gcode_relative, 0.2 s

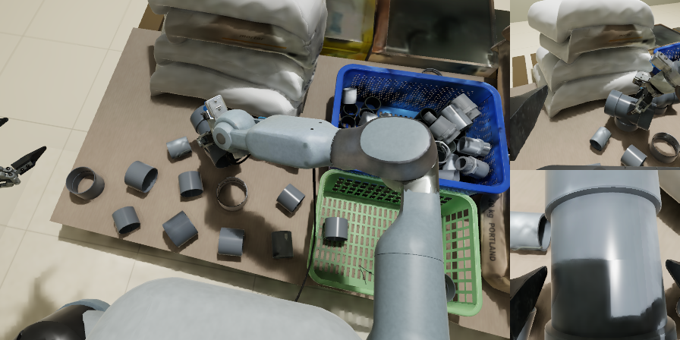R 550 198 142, 39 32 -86, 64 -77 0, 99. L 297 447 524, 88 -39 -27, -40 -92 1, 101. Camera 107 -6 1026, 36 7 -93, 18 -98 0

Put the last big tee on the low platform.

T1 G91 G1 X1.2 Y-0.1 Z-17.2 A0.0 B0.1 C0.0 S86.9
